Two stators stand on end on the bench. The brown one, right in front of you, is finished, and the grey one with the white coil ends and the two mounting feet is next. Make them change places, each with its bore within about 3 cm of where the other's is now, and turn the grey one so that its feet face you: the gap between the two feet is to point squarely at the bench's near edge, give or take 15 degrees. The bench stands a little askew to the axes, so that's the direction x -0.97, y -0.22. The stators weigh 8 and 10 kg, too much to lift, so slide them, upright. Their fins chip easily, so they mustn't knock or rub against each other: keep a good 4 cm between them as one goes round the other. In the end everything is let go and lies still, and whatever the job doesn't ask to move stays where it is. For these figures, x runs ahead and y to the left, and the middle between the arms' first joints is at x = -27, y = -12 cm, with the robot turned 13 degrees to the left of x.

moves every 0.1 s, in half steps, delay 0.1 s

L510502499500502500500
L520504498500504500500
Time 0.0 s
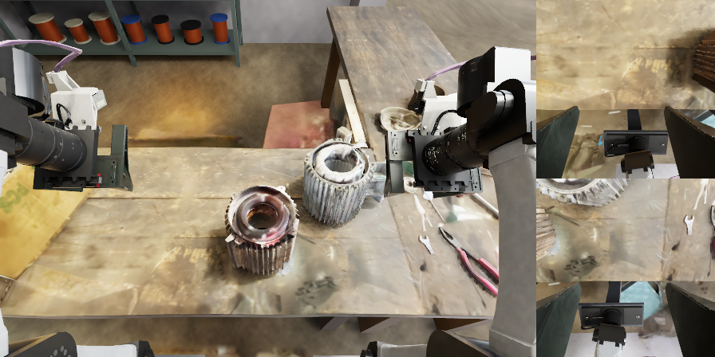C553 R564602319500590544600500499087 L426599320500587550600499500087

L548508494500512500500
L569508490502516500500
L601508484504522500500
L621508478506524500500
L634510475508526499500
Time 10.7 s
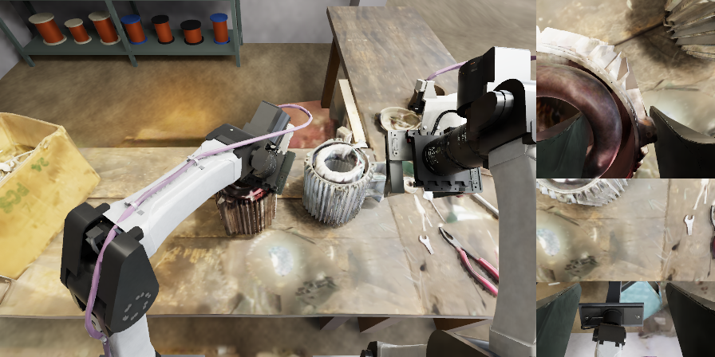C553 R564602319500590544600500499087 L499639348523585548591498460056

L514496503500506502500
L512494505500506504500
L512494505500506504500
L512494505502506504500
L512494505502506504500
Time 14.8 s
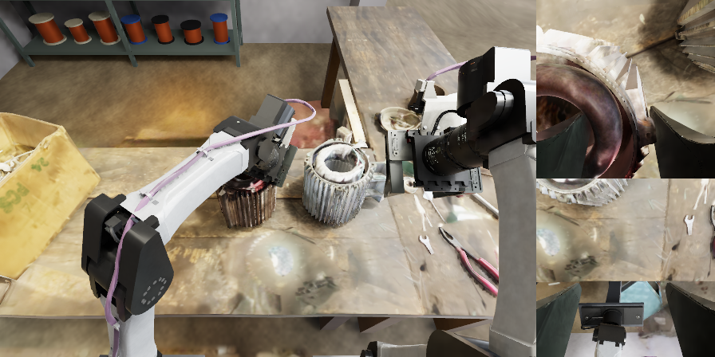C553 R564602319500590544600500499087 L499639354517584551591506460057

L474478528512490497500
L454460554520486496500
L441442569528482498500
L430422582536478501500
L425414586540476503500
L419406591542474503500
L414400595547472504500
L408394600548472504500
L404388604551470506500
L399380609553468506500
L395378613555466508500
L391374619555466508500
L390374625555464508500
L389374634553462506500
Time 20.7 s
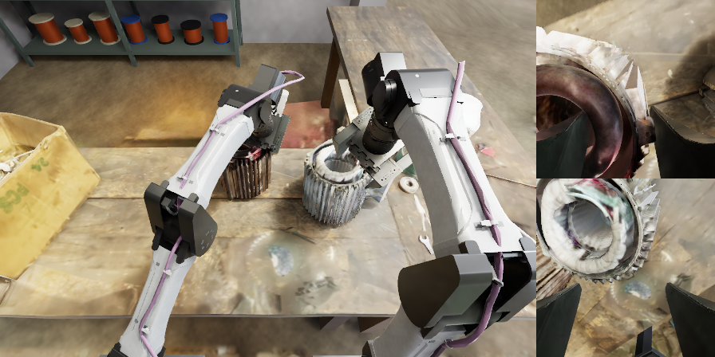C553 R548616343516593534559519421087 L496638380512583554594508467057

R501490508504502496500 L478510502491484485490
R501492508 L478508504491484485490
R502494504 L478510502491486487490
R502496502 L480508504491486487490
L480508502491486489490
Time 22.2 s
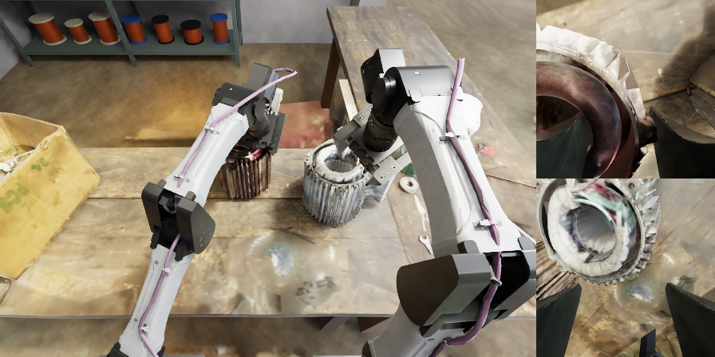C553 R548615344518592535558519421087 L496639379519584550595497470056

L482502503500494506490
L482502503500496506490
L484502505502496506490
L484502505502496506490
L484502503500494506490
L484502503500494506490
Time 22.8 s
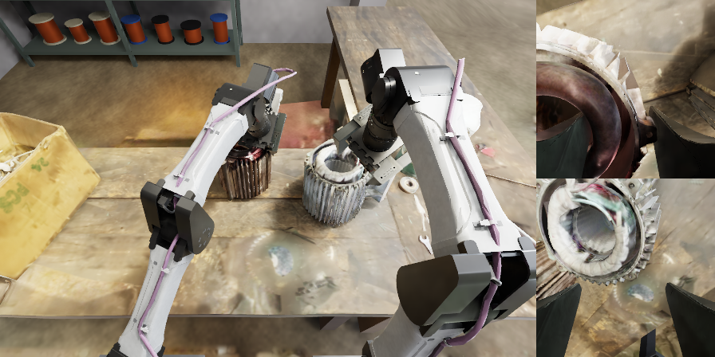C553 R548615344518592535558519421087 L496639379519584550595497470056

L484500505502494506490
L484502505502496506490
R502504504 L486498501502496504514
R504506506 L488494499504496500510
R511518511 L490492499504496500528
R515528517 L497472492506500500520
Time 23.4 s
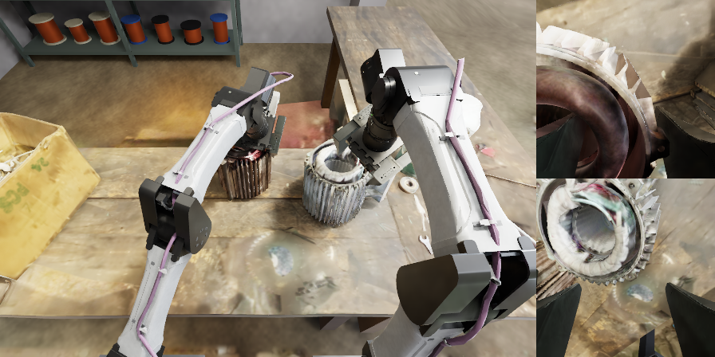C553 R548615344518592536559519421087 L495643380518585549596496472071

R519548516 L501446488510502499512
R521566508494498500500 L506436475508502497500
R518574501492498503500 L503414468510502497500
R514570495494498502500 L505396461512502495500
R509562489 L507376459515502493500
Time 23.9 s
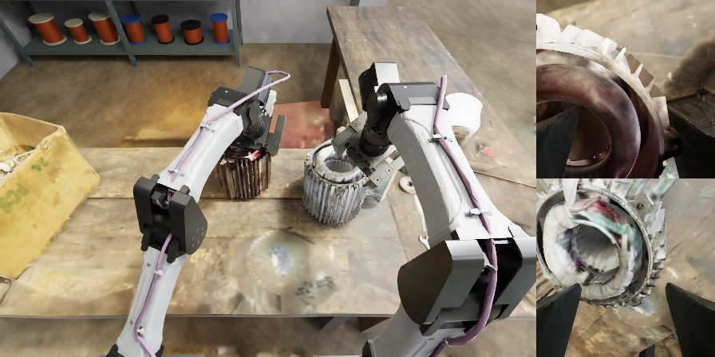C553 R550625349518591537560519423087 L492641380517584551596497473086

R509552487 L505360457521502492500
R509538485 L473346438521492492500
R509526485 L441336415518480495500
R509514485502502504494 L401342400516470495500
R507506485502502504494 L383372393512464497500
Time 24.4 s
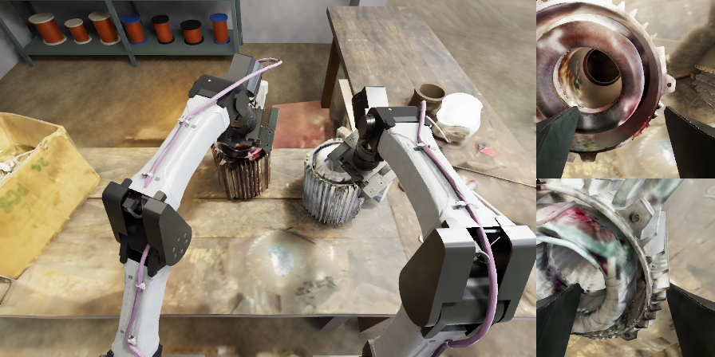C553 R550636349518592535561517423086 L484626371514583553598497479087

R507500487502502504488 L397414394505466494500
R507496489504502504488 L421438394503474492500
R507494489504502504488 L425448394501476490500
R505494490502500502488 L421446394503476490500
R503494490502498502488 L417444396505476490500
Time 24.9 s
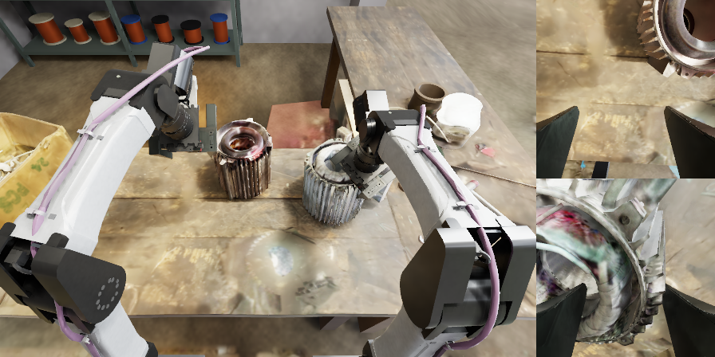C553 R551637348518592534559518421075 L452615352495584553600501508087

R503494492504496502488 L418446400505476490500
R503494492502496502488 L418452402505478490500
R499494492500494500488 L422458406505480490500
R500496494500492498494 L424462408505484492500
R502496494500492498494 L427462414505486492500
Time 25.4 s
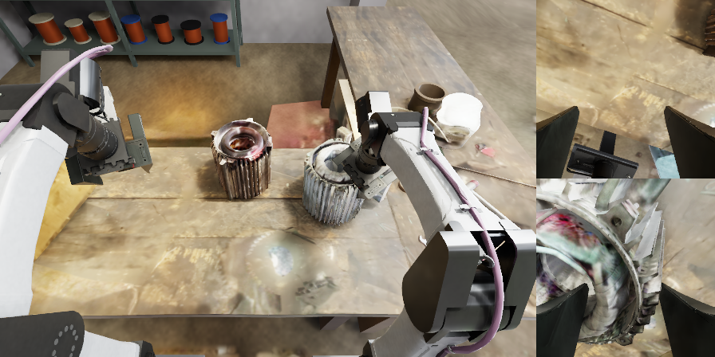C553 R551637348518592535557519420072 L422609332479586547592502538087

R502496494500492498494 L435466423505492492500
R500496494500494498504 L444470432505496492500
R500496494 L464470449507500491500
R500496494 L475468460511504493500
R500496494 L490464477516508495500
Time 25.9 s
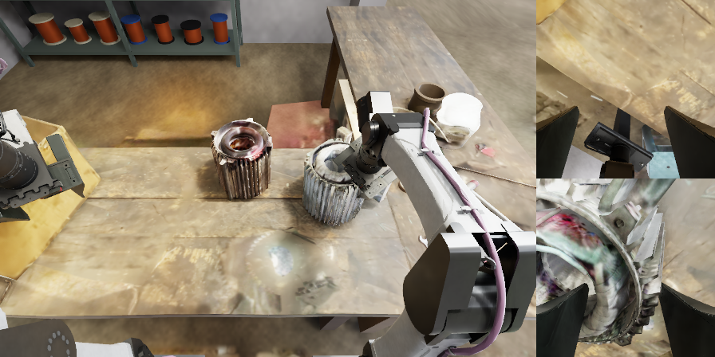C553 R551637348517592536559520422072 L398607314470588535581505558087

R500496494 L499460486516510495500
R502496496 L514460501518514497500
R502496496 L521462512518516497500
R502496496 L534468521518518497500
R500496496 L538470525518520497500
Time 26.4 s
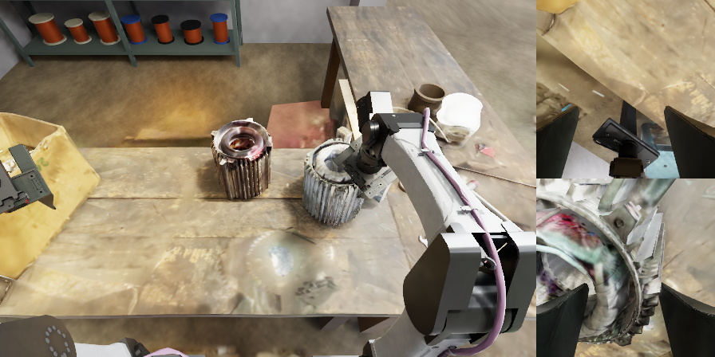C553 R551637348517592536559520422072 L389606307468589533577505563087

R500496496 L540472527516520497500
R500496496 L540472527516518497500
R502496496 L540472527516518497500
R502496496 L540472527516518497500
R500496496 L538476523514516497500
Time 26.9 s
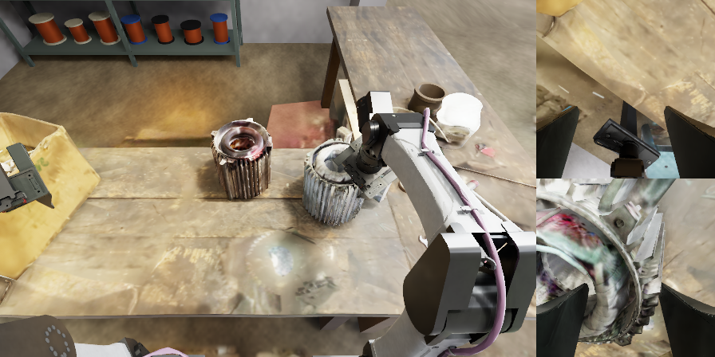C553 R551637348517592536559520422072 L390605308469588535579504562087

R500496496 L531482515512512497500
R500496496 L521486506508506497500
R502496496 L510492503
R502496496 L504498502
R502496496
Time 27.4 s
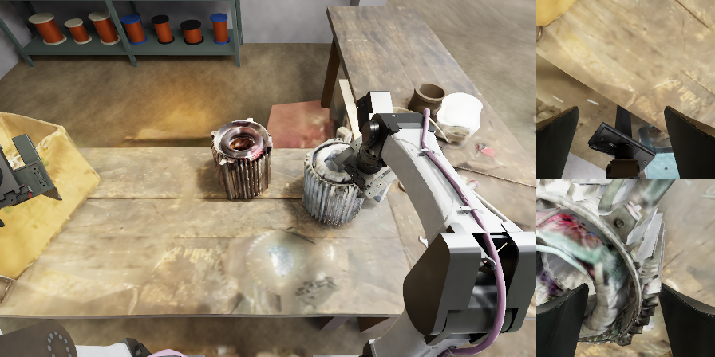C553 R551637348517592536559520422072 L394602310472587542582499557087

R500496496
R500496496
R459486489499486514490
R418474481500476530490
R392462475501468538490
R365452467502460548490
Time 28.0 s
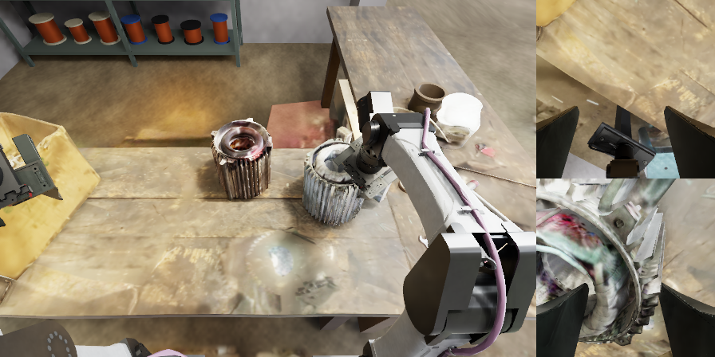C553 R551637348517592536559520422072 L394602310473586542582499557087

R355448464502456552490
R344442461503454556490
R338440457503452560490
R332436456503450562490
R323434452503448564490
R317430449504446568490
R311428447504444570490
R305424444504444572490
R300426440502446570490
R296428434502448570490
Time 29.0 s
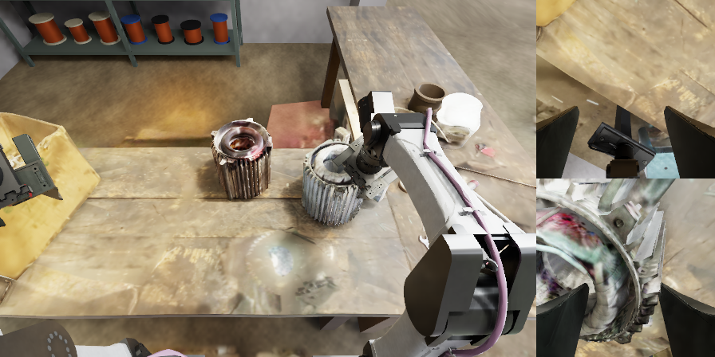C553 R551637348515592536560521423071 L394602310473587542582499557087

R291428429500450570490
R285430423500452568490
R283432420498452568490
R280436416496454569490
R282440414494454571490
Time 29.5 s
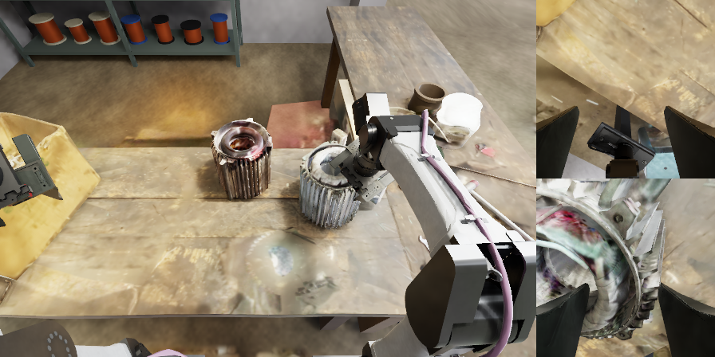C553 R548635345516592536560520423070 L394602310473587542582498557087

R284444413492456571490
R500500500500500500490
R500500500500500500490
R492498503498494504490
R492500503498494504490
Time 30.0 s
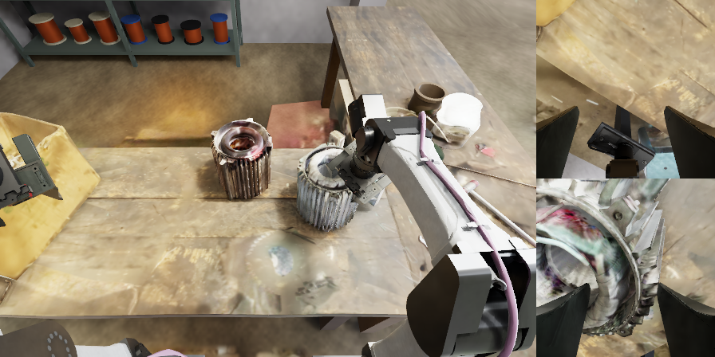C553 R546635343516592537560521422069 L394602310473587542582498557087

R492498503498494504490
R492498503
R492498505
R492498503
R492498505
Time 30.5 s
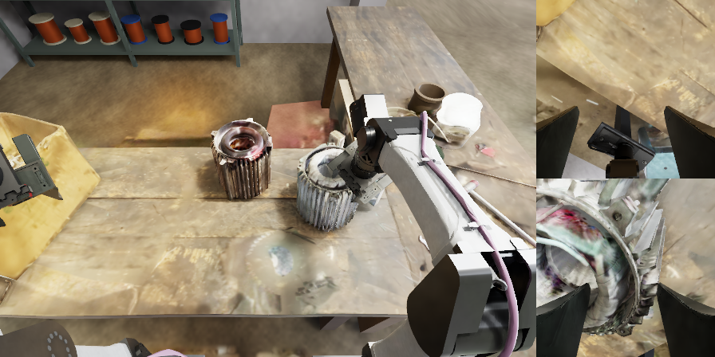C553 R547635343515592537560521423068 L394602310473587542582498557087

R451498492495484514505
R412498479492472529500
R385492469491464539500
R360486457490456549500
R350482454488454553500
R339480449489450557500
R335476445487450559500
R329474442487448563500
R320472439487444565500
R314470435485442567500
R308468432486440571500
R301466428484440574500
R297466420484440574500
R290466415482442574500
R286466407482444572500
R281468402480446572500
R277470396478448572500
